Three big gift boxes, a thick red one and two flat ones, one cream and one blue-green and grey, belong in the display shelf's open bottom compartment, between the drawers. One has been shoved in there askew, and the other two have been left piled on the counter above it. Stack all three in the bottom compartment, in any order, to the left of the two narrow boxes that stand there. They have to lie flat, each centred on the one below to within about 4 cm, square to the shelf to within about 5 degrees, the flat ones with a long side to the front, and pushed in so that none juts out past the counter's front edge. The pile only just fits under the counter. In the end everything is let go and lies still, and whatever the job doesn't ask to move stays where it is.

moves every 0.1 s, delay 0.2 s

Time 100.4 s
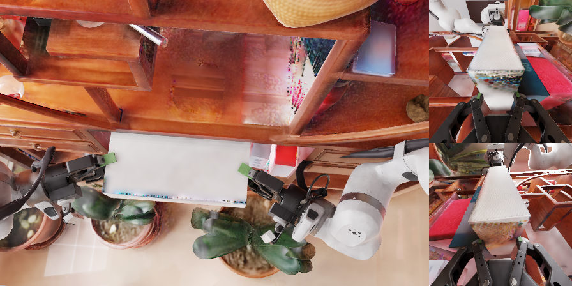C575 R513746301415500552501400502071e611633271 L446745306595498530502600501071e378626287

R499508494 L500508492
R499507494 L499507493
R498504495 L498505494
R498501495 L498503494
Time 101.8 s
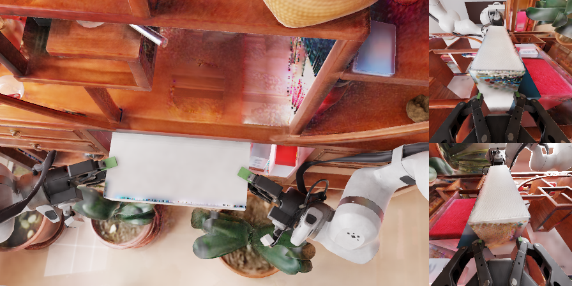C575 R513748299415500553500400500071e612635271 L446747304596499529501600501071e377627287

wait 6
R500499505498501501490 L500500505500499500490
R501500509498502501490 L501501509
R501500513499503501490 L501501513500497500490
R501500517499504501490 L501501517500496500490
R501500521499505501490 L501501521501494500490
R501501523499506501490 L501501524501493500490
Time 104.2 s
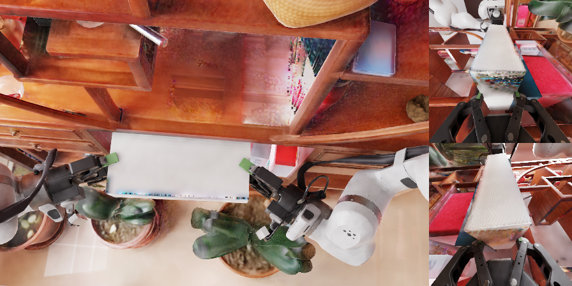C575 R515748305420501560501400503071e613636271 L447747307594499534501600500071e377626286

R499502520503502500490 L500503531502493500490
R499502520503502500490 L500503531502493500490
R499502520503502500490 L500503531502493500490
R499502519503502500490 L500503531502494500490
R499502519503502500490 L500503530502494500490
R499501519503502500490 L500503530502494500490
R499501519503502500490 L500503530502494500490
R499501519503502500490 L500503530502494500490
R499501519503502500490 L500503530502494500490
R499501519503502500490 L500503530502494500490
R499501519503502500490 L500503530502494500490
R500500500500500500490 L500500500500500500490
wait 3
R500500500500500500520 L500500500500500500519
R500500500500500500520 L500500500500500500519
R500500500500500500520 L500500500500500500519
R502499502501500499512 L500497503502500499514
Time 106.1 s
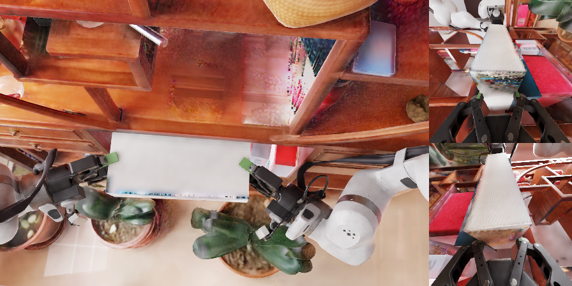C575 R514748304420501560502400504079e613636271 L447748306594500534500600498076e377626286

R504499503 L499493509504499498505
R505498503 L500492511504499498500
R504498503 L500492511504499498500
R503498502 L501493510504500498500
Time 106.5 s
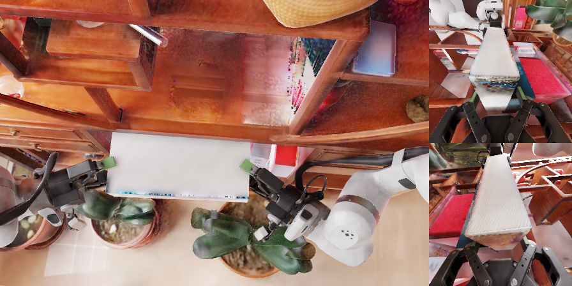C575 R514748304420501560502400505091e613636270 L446749305594502534499600496090e377626286

R502498501 L501495507503500499500
R501498500 L501497504
L501498501
hold
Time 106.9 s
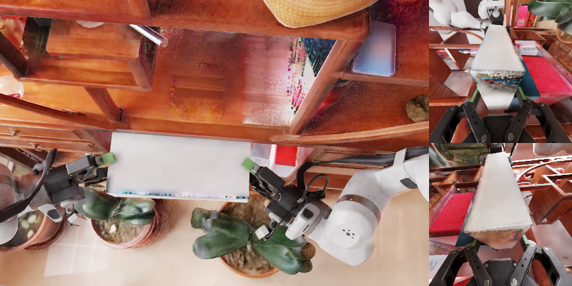C575 R515748305421501561501400504091e613636270 L446747307594500534501600499090e377626286

R509499495502498500500 L489500498
R519499492502496500500 L479500497501501500500
R528499489502494500500 L469500495
R533497489503493501500 L463499494501502500500
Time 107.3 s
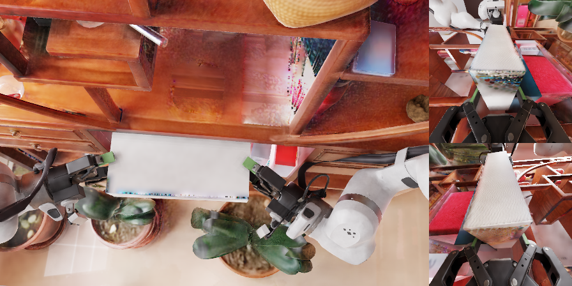C575 R516748305420502560500400503091e614635270 L446747307594500534500600500090e377626286

R526496477502492503495 L469501482500502499495
R516497465500491504495 L476503470500503499495
R506498465499493505500 L485503470499503498495
R499498459499493505494 L491505465499503498494
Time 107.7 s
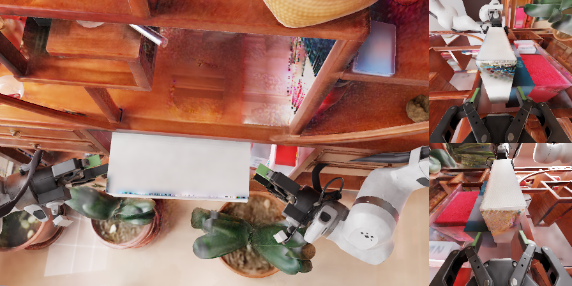C575 R525750298416503554496400500085e616633269 L436747302595500530500600502085e374627285

R496498454499492505494 L495506460499503499494
R495499454500492505495 L497506459500502499494
R494500451500492504494 L496505456500502499493e486510491
R492502448501491504493 L496505454500502498493
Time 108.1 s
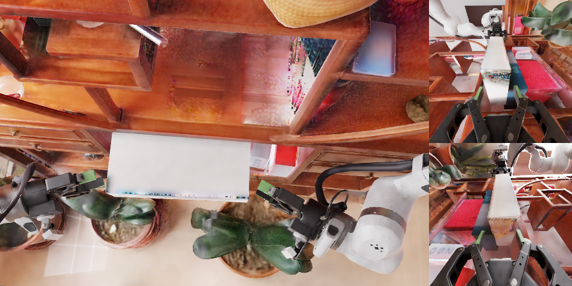C575 R525750288412503548497400501079e616633268 L434749294596500527500600501079e372628284

R491502451501492504494 L496504458500502498493
R479506462501493504486 L506509466500501499484
R467509473501495504485 L518512474500501499486
R469508482501496504488 L518511482500501499487
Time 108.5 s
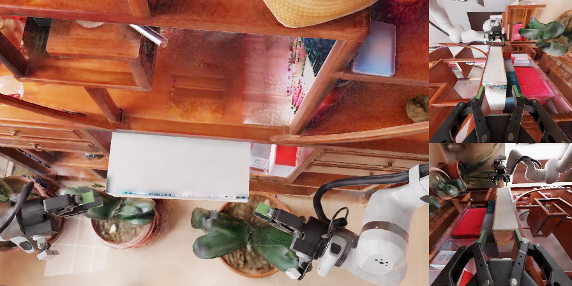C575 R522752276409503542497400502065e616636269 L434751281597499524501600501066e370632283

R463511488501497503485 L523513486500502500484
R463514495500498502486 L524514489500502501486
R463516499500499502487 L524515492500502502486
R472515499 L518513494499501502493
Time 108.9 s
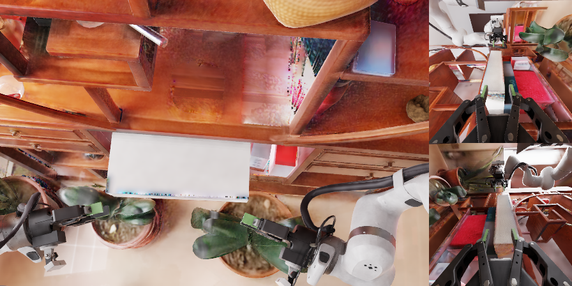C575 R514752272408501539499400501048e613640270 L439753278597497523503600502051e370635283

R475513500 L514511497
R479511502 L510509500
R480509503500502500500 L509508502499498502500
R481508503 L509507502499497502500
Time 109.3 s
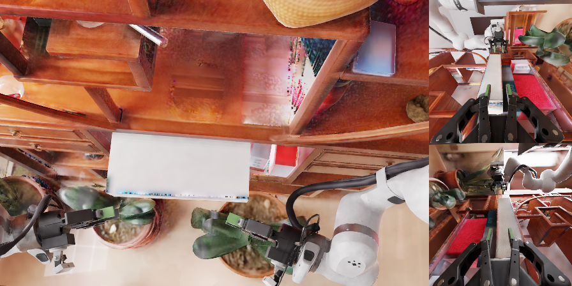C575 R507754273407500537500400501044e610644272 L443754276598497521503600502044e371637283

R482507502e486512505 L508507502499497502500
R483507501e485511506 L508507501499498502500
R484507501 L508507500499498502500
R484506501500501501500 L508507500499498503500
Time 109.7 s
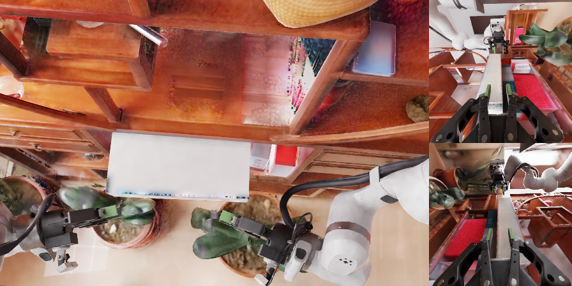C575 R503755274408501539500400501044e608645273 L444754277598496522503600502044e372637284

R485505501 L508507500499498503500
R489505501 L507506500499498503500
R492506500 L505506500499498502500
R494506500 L504506499499498502500
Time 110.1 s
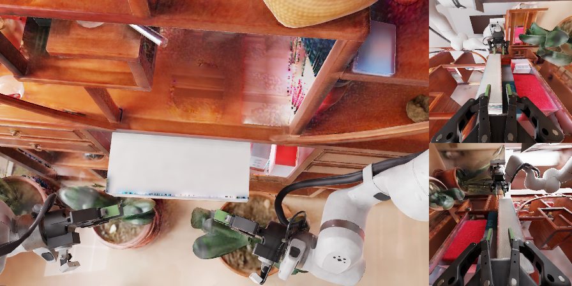C575 R500755275408501538499400500044e606645274 L445754277597497522503600502044e372638284

R495506500 L504506499499498502500
R495506499 L504506499499498502500
R495506499 L504505499
R495505499 L503503499
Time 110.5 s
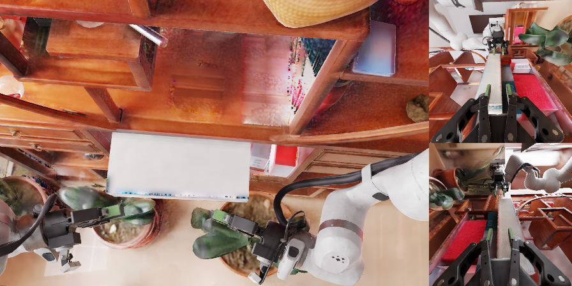C575 R500755275408501538499400500044e605646274 L446755277597497523502600502044e372638284

R495503500
R497501500
hold
R501498501
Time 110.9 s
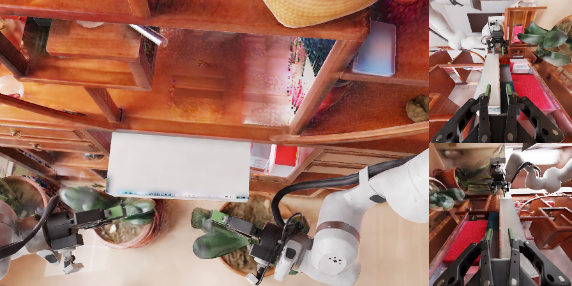C575 R498757275408500539500400501044e605648274 L447756277597498524501600501044e372638284

R501498502
R501498501
R501498500
R501498499
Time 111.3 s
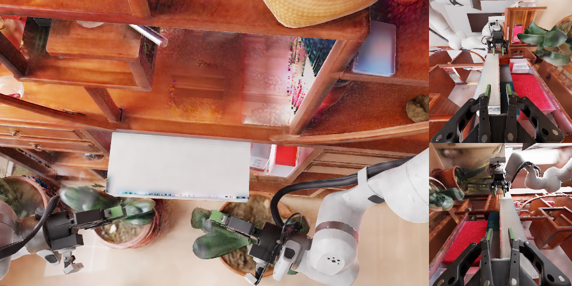C575 R498757275408500540500400500044e605648274 L447756277597499524501600501044e372638284

R501499499
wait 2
R502499499
R503498507499504500500 L499499509499497500500
R503498514499508500500 L500499517499495500500
R504498518499510500500 L500498522499493500500
R503497519500510500500 L500497524500493500500
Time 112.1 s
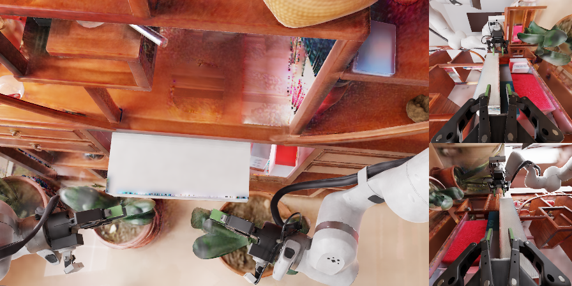C575 R499757277409500542500400501044e605648274 L447756278597499526501600501044e372638284

R502496520500511501500e505504497 L499497525500492500500
R501496521500512501500e505506497 L498497526500491500500
R501497527500516501500 L498497532500488500500
R501498535500519501500 L498497539500485500500
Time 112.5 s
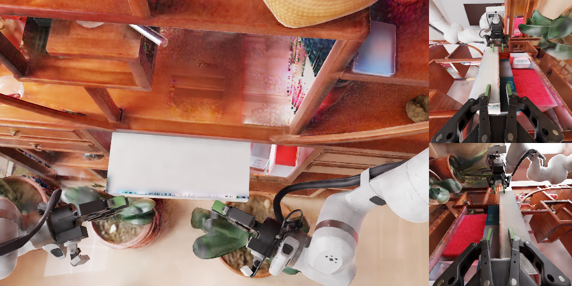C575 R500756282413500550500400501044e605649274 L448756284595499532501600502044e372638284

R502498541501522501500 L499497543500483500500
R504498544501524501500 L500497543500483499500
R505499545500524501500e506519493 L501497541500483499500
R506499545500524502500e501519495 L501497540500483499500
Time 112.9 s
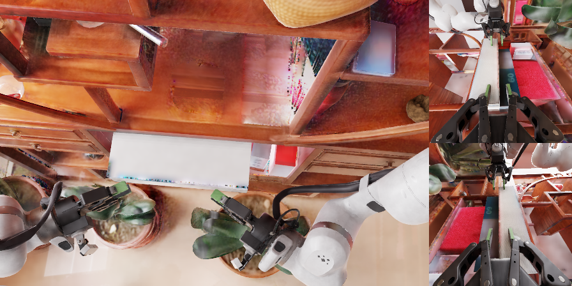C575 R500756290423501563499400500044e605651273 L449756295589499545500600502044e370638283

R505500539500520502500 L499498534500486499500
R504501533501515501500 L498498529501488499500
R504501528501512501500 L497499525501490499500
R504502528501511501500e490506503 L497499524501490499500
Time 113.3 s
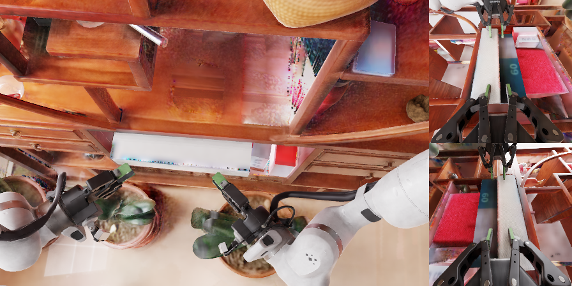C575 R501755300436500577500400501044e605654273 L450755305582499557500600502044e369638282

R505501529501510501500e488503504 L497498524501491499500
R504501529501509501500 L497498525501491499500
R503501530501508501500 L496498529502491500500
R504501532501509501500 L497497533502491500500
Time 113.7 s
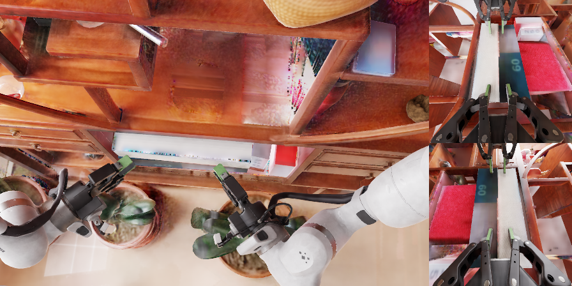C575 R502755305443500582500400500044e603655273 L450755309578499562500600502044e368639281

R504500534501509501500e487499505 L497497535502491499500
R505500535501510501500e484498506 L497497535502491499500e495505495
R505499536501510502500 L497496534503491499500
R505498536501509502500 L496496534503491499500
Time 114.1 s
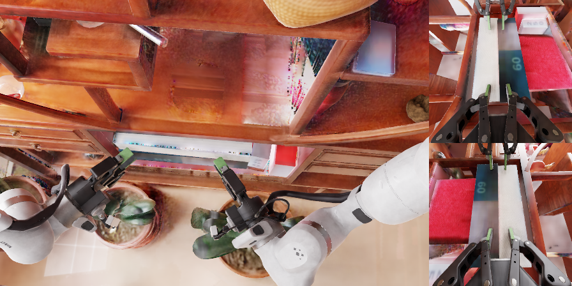C575 R503755310449500586499400500045e600655275 L451754314574499567500600501044e368639281

R507498537501508502500 L496496533503492499500
R508498536501508502500e488495505 L497497531503493499500
R508498531501507502500e485493506 L496498525503494499500
R506498525500505503500 L496499519503496499500
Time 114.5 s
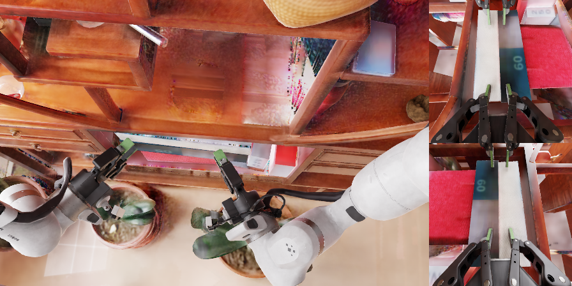C575 R503755315454500589498400499045e596654276 L451753320570499571499600502044e367639280

R504499520500503503500 L495501515502497499500
R504500517499501503500 L497502510502497499500
R503501515499500503500e485490506 L498504508501498499500
R501501513499500503500e482489507 L499505505
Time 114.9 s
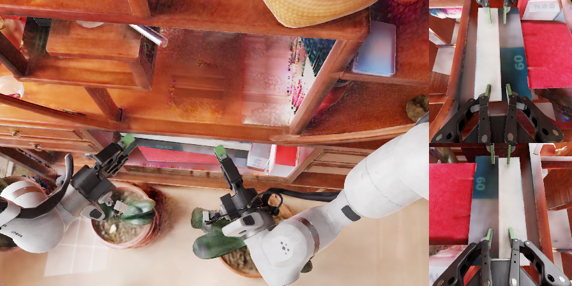C575 R503755316457500590498400499045e593654278 L451753322569499572499600502044e367639280

R500502511498499503500 L500507503500499499500
R500503510498499503500 L500508502
R501502510498499503500 L500507502
R502501510499499503500e491493503 L499507503
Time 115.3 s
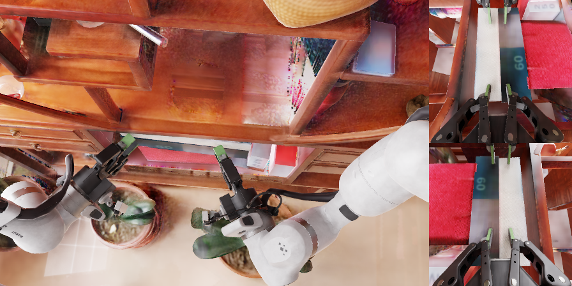C575 R503756316457500590498400499045e590653279 L452754322569499572500600502044e367640280

R502501510499499503500e492494503 L499506503
R502501510499499503500 L499505503
R502501510498500503500 L499505503
R502501510498500503500 L498505503
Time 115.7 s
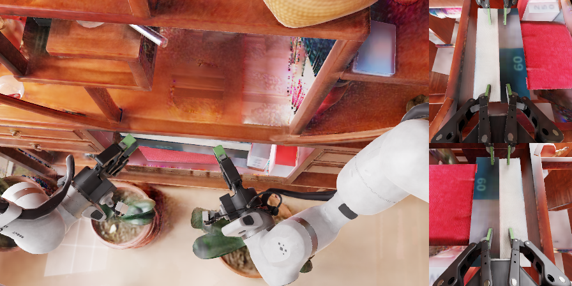C575 R503756316456500590498400499045e588652279 L452754321569499572500600502044e367640280

R502501510 L499504503
R502500510 L498503503
R502500510 L498502503
R502500510 L498500503
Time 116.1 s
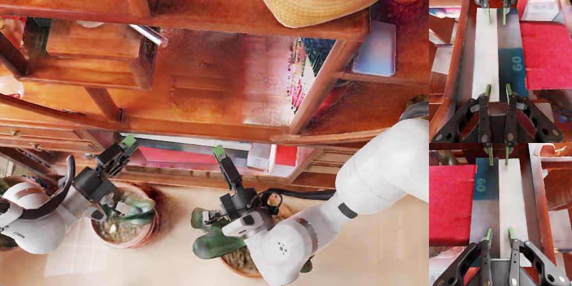C575 R503756316456500590499400499045e588652279 L452755322569499573500600502044e367641280

R502500510 L498499503
R502500510 L499499503
R502500510 L499498502
R502500510 L499498502
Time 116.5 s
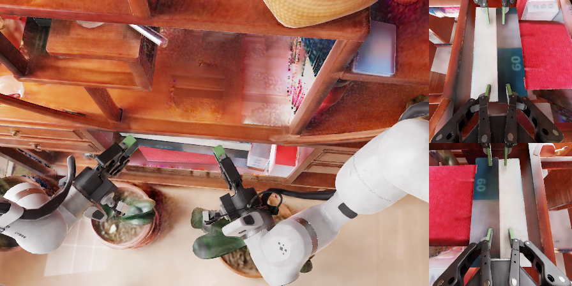C575 R503756316456500590499400499045e588652280 L452756322568498573500600502044e367642280

R502500510 L499498502
R502500510 L499498501
R502500510 L499499501
R502500510 L499499501
R502500510 L499499501
R502500510 L499499501
R502500510 L499499501
R502501509
R503501509
R503501509
R503501509
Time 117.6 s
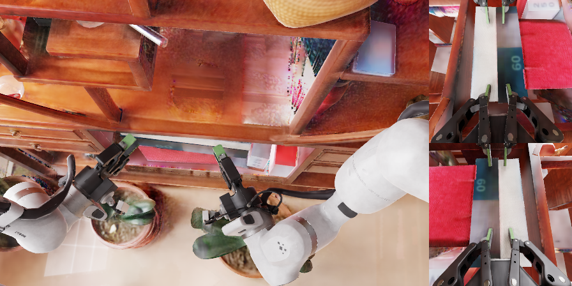C575 R502756316456500590500400500045e587651280 L451756322568498573500600502044e367642280

R505497515501501501500
R508494521502502501500
R508494524502502501500
R509493526502502501500e494489503
R507494524e492488503 L501500497
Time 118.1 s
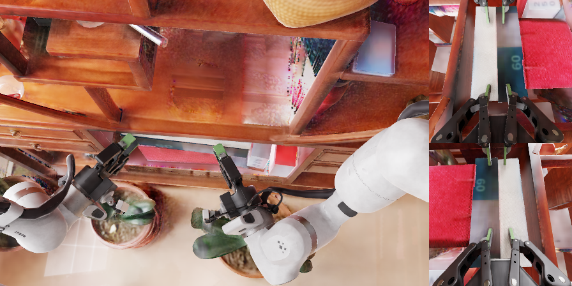C575 R503755318456499590500400499045e587651280 L451755323568498573500600503044e367642280

R504494521 L502500496
R502494517 L503500495
R500494514 L504500495
R499494511 L504500495
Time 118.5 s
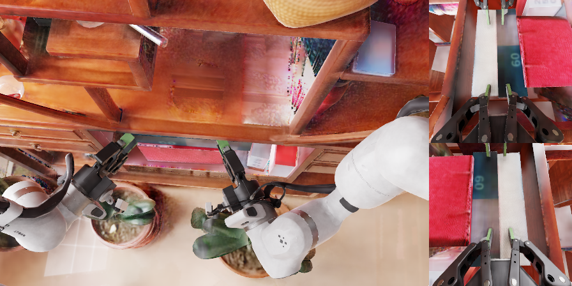C575 R505755322458499591500400499045e586649280 L450755324568498574500600503044e367642280

R498494510 L504500495
R497496506 L503500496
R495497503501499501500 L502500497
R494498500e490497502 L501500498
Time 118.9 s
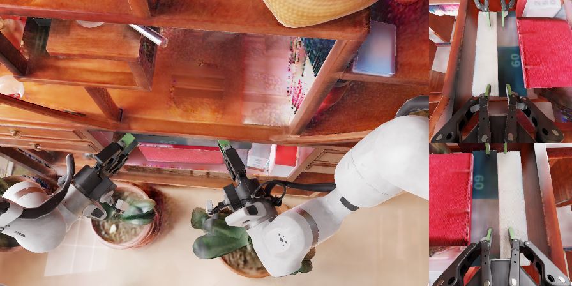C575 R505755322458499591500400499045e585649281 L451755323568498573500600503044e367642280

R493499498500499501500e488497502
R492500495
R492501493499497501500
R492501492499497501500
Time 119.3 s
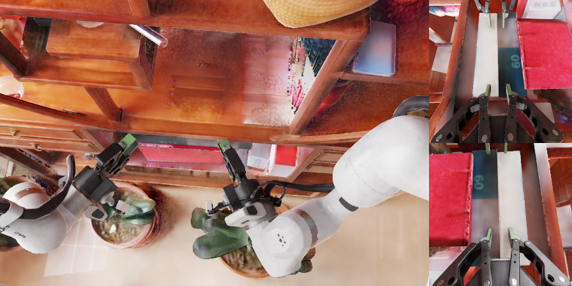C575 R505756322458499591500400499045e584649281 L451755322568498573501600503044e367642280

R494501493
R495500493
R496501493
R496501493
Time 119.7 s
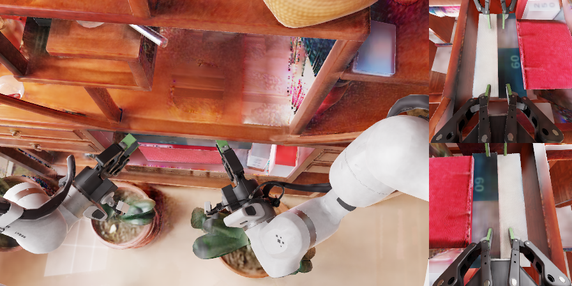C575 R504756322457499590501400500045e582648281 L452756322568498573500600502044e367642280

R496501493
R496501493
R496501493
R497501494
R499501495
R501500496
R501500497
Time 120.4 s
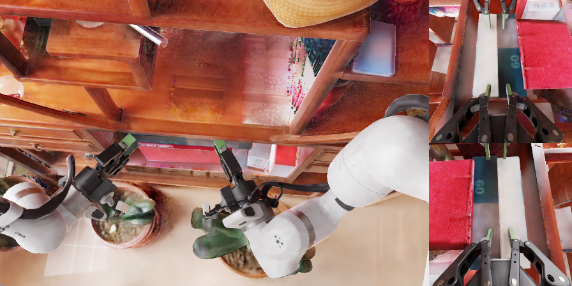C575 R503756321456499590501400500045e582648281 L451755322568498573500600503044e367642280

R501499497
R500499498
R500498498
hold
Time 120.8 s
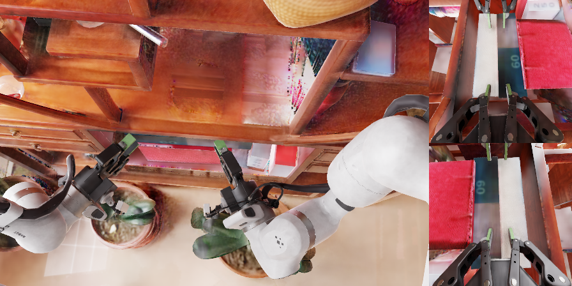C575 R503756320456500590501400500045e582648281 L451755322568498573500600503044e367642280

hold
hold
R501498501
hold
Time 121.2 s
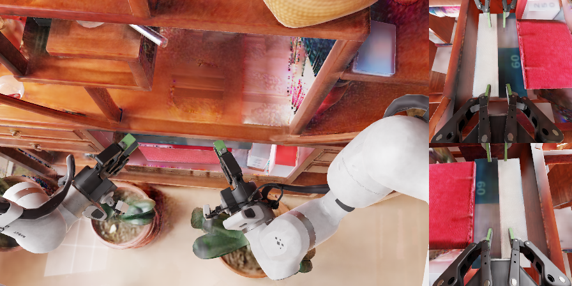C575 R503756320456500590501400501045e582648281 L451755322568498573500600503044e367642280

hold
hold
hold
hold
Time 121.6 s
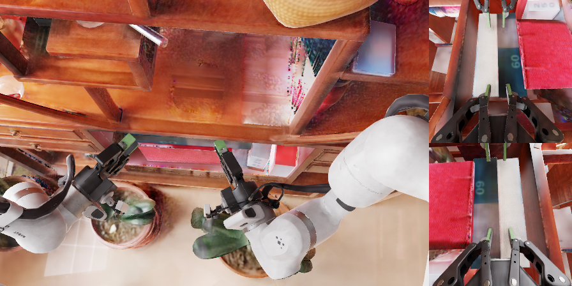C575 R503756320456500590501400500045e582648281 L451755322568498573500600503044e367642280

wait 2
R498501487 L499500488
R497501475 L499500475
R501502465500499499500 L496501465499501501500
R505503460500499498500 L495501461
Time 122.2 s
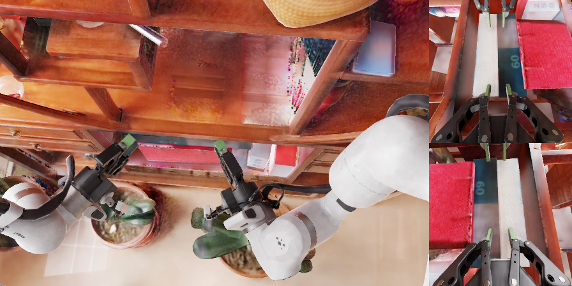C575 R502756317455501589502400502045e582648281 L451756319569499573501600501044e367642280

R514507459498494496513e494496501 L490503463498505505513
R521510461496489494513e493485503 L487505467497509507513
R526510463495485492521 L483506470496512509522
R528508467493482492511 L482509471494515511513
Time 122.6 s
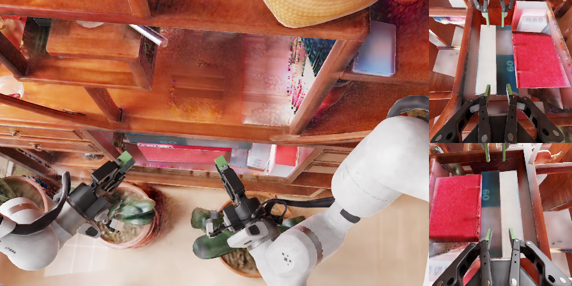C575 R505758305451505587499400505057e583647281 L448758309571502570499600498055e366641279

R518503479494485495510 L489506479495512508511
R516502482494485495512 L492506480494512508514
R512503482494486496511 L494507480494511507511
R511505480494486496508 L494508479494511507511
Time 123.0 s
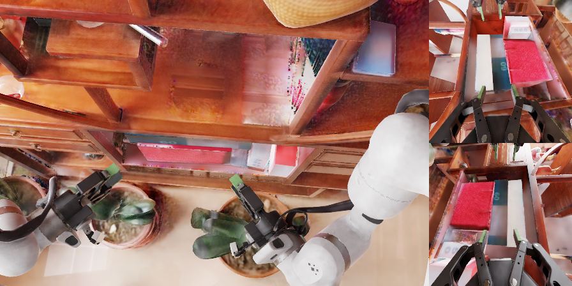C575 R513761297440513579491401510071e583642282 L442760303578510562490599495068e367635280

R507504485495490497500 L496506483495509505506
R506504488495491497511 L496506485495508505511
R504504489496492497511 L497506486496507504511
R505504489496492498509 L497506486496506504510
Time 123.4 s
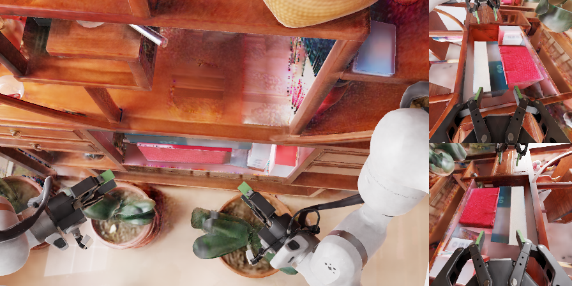C575 R517762291432520571486402514087e582637282 L439761299582517555484598492085e369631281

R504503491496493498500 L497506486496506504500
R504503492496493498500 L498506487496505504500
R503503493497494498500 L498505488497505503500
R503503493497494499500 L498505488497505503500
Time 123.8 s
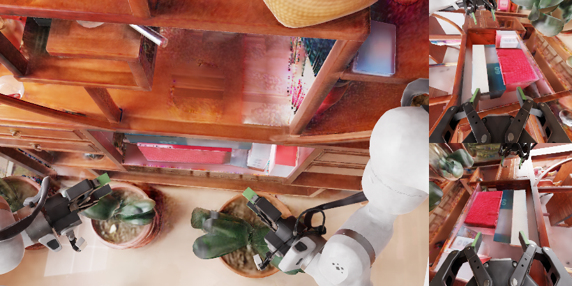C575 R519763288429523567483403516091e582635282 L438762297583521551482598490090e370630282

R503503493497494499500 L498505488497505503500
R501503495497495499500 L499504490497504503500
R499502498498496499500 L500503492498504502500
R497501500498497500500 L501503493498503502500
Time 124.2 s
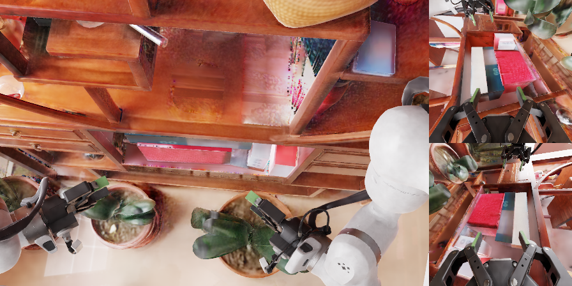C575 R521764286427525564481403517091e581634282 L437763295584523549480597490090e371629282

R496501500 L502503493498503501500
R497501500 L502503493498502501500
R497501500 L502503493498502501500
R497501500 L501503495
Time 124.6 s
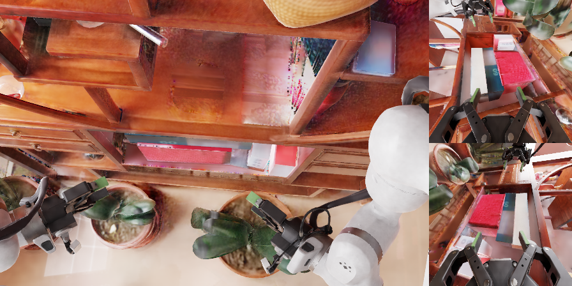C575 R521764286426526563481403517091e580633282 L437763295585523548479597489090e371628283

R498501501 L501501498
hold
hold
hold
